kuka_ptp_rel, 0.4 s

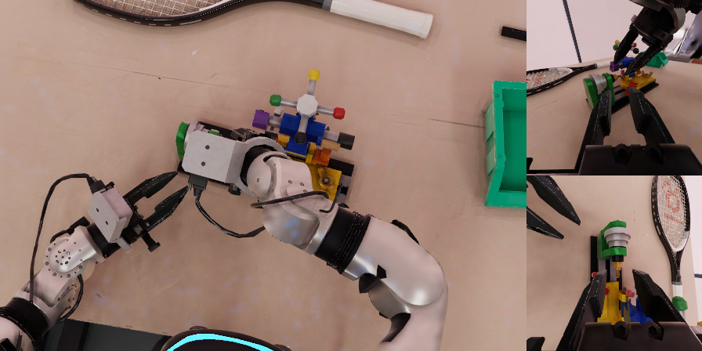R joints -85 -22 63 6 30 60 25, 342 80 102, 40 48 -78, 90 -6 42, 36. L joints 0 56 -25 0 -50 -31 -24, 281 145 93, 77 -64 3, -64 -77 1, 23. Camera 81 -19 936, 27 6 -96, 22 -98 0

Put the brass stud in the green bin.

R: PTP_REL {A1 0.83, A2 2.52, A3 1.33, A4 5.02, A5 -1.49, A6 -3.49, A7 -0.04}
R: GRIP(37.1)
L: GRIP(22.8)
